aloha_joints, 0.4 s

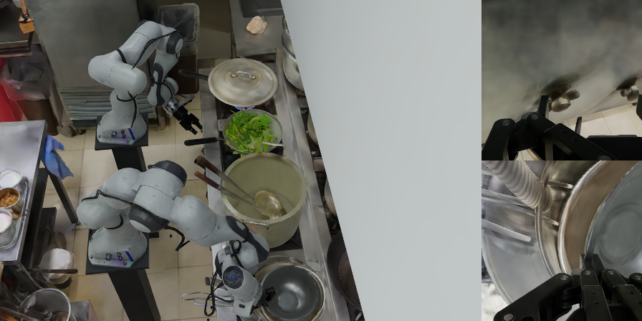R joints -48 33 19 -129 45 173 -5, 493 -581 134, 33 9 -94, 90 27 34, 5. L joints 57 84 7 -100 -82 110 -31, 309 508 -134, 67 -60 -44, -36 -78 51, 88. Camera 321 -1318 1968, 7 61 -79, 99 -11 0
[0.994, 1.459, 0.115, -1.741, -1.430, 1.927, -0.549, 1.00, -0.840, 0.581, 0.329, -2.255, 0.779, 3.022, -0.086, 0.05]

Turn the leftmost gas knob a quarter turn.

[1.011, 1.534, 0.079, -1.691, -1.447, 1.956, -0.513, 1.00, -0.880, 0.611, 0.374, -2.226, 0.816, 3.024, -0.123, 0.00]
